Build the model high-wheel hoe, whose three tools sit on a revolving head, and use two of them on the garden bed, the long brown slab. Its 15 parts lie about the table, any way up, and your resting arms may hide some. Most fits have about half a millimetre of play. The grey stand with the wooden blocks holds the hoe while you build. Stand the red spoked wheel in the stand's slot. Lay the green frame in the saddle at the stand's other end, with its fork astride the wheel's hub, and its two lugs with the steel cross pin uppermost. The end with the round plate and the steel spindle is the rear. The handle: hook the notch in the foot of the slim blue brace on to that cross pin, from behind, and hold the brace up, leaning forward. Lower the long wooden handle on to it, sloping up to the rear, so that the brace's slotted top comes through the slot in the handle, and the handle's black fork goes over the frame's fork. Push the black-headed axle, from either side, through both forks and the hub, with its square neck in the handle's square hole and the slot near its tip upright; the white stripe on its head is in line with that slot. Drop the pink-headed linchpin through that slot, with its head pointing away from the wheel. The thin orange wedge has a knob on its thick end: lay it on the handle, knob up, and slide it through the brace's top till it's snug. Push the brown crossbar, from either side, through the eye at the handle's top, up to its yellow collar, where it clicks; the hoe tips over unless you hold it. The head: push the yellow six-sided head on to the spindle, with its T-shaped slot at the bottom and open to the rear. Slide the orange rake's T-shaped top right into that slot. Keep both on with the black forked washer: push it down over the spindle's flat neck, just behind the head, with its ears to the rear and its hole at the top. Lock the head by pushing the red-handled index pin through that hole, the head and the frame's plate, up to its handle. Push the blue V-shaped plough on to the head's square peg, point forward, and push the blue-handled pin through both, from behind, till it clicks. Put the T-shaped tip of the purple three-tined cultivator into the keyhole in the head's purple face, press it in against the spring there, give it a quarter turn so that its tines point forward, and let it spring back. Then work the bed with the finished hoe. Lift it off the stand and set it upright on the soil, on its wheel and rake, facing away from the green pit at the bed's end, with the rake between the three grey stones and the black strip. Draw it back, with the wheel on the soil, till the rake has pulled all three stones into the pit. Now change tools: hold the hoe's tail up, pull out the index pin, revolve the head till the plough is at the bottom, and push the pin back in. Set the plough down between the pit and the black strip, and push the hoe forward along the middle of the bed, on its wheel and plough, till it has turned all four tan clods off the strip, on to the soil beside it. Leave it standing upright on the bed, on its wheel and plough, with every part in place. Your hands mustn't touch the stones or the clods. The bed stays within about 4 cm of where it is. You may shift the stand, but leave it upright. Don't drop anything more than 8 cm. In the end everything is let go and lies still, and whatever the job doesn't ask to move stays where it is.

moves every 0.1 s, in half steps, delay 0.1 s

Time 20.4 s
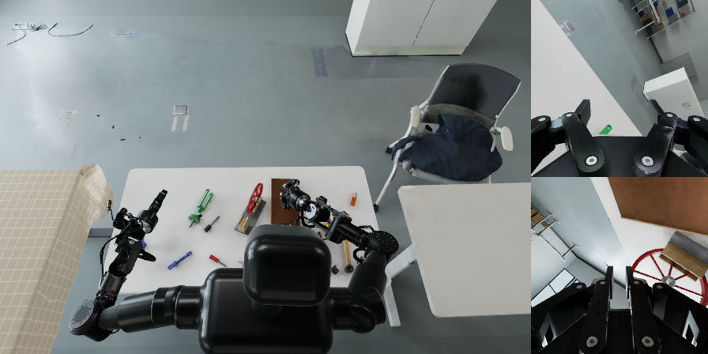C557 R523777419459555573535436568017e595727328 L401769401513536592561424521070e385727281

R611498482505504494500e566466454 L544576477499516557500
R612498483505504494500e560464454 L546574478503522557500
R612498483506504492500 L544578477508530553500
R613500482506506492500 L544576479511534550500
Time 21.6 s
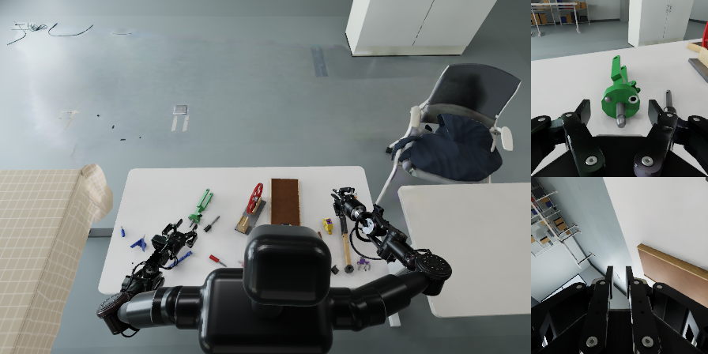C557 R577774412470550581532425558017e619713305 L421806391537529588592503460070e394742288

L504502500
hold
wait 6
L505506513
L507512521
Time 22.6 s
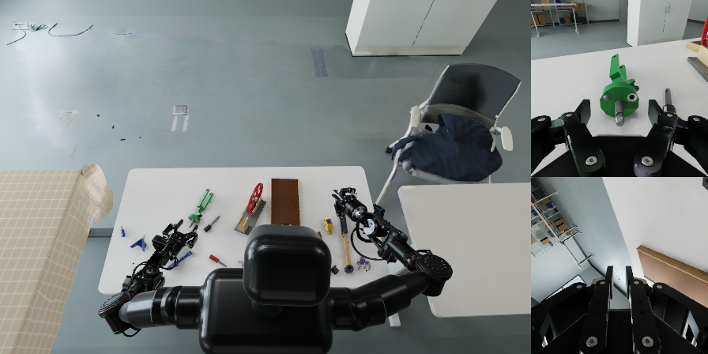C557 R578774411470550581532425558017e619713305 L422806391537528588592503460070e395743289

L509512522
L507508512
L506508512
L504510511
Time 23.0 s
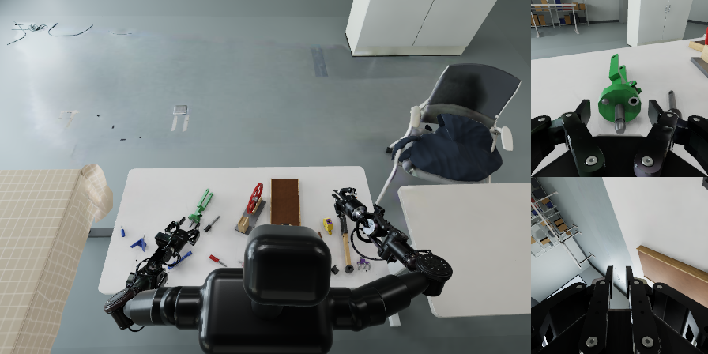C557 R578774411470550581532425558017e619713305 L423808395537528588592503460070e397745292

L506508512e514514502
L506506512e513514502
L501506512
L503506512
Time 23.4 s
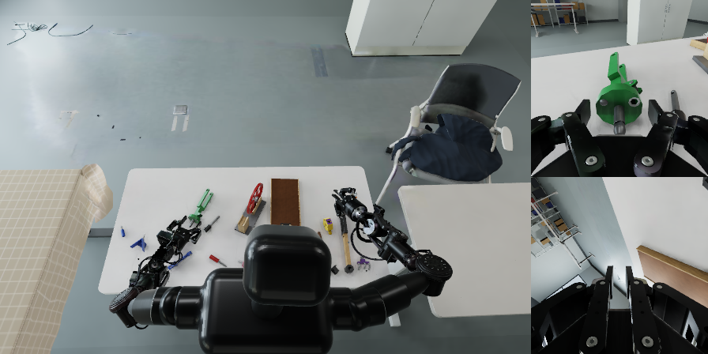C557 R578774411470550581532425558017e619713305 L424810397538528588592503460070e399747293

L503504508
hold
hold
hold
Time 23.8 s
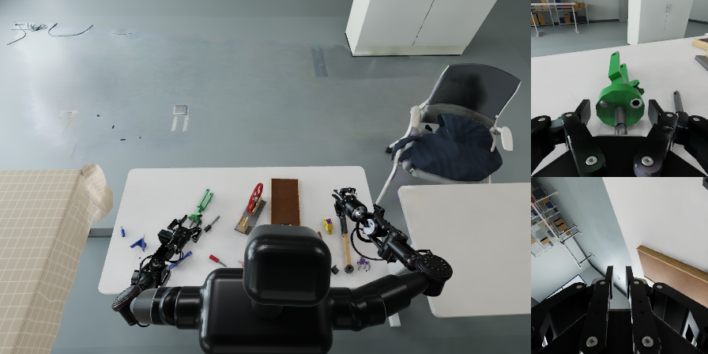C557 R578774411470550581532425558017e619713305 L425811398537528588592503460070e400748294

hold
L500500500499500502460
L500500500499500502460
L497500501500500500460
L496500500500500500460
